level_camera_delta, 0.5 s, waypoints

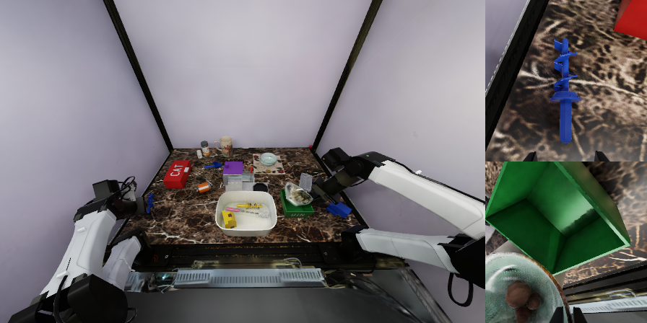R 283 490 325, -43 90 4, 63 34 -70, 8. L -464 559 335, -19 82 55, 94 -1 33, 42. Camera 643, 0 65 76, 100 0 0

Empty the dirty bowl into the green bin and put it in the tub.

R485504489470524532492 L496504503501498502499
